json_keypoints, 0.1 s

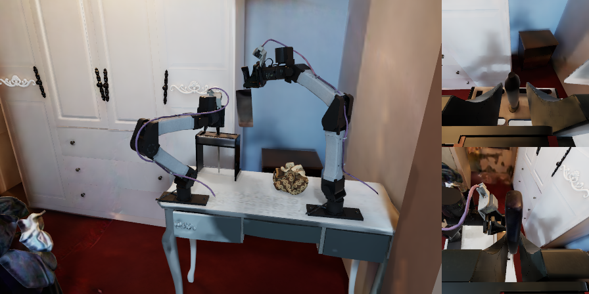R 258 79 468, 26 96 -14, 95 -23 19, 16. L 289 210 277, 99 -10 -12, -10 -99 2, 41. Camera -1103 -40 674, 92 16 -35, 17 -99 0
{"right": {"points": [227.3, -35.6, 484.5, 241.3, 83.3, 464.6, 275.6, 75.0, 471.5]}, "left": {"points": [170.0, 222.2, 290.7, 285.4, 179.2, 277.4, 291.6, 240.3, 276.3]}}

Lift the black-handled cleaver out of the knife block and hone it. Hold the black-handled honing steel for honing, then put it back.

{"right": {"points": [227.3, -35.5, 484.4, 248.9, 81.5, 466.1, 268.0, 76.8, 469.9]}, "left": {"points": [156.8, 223.8, 293.0, 272.0, 180.7, 277.5, 278.3, 242.5, 276.8]}}
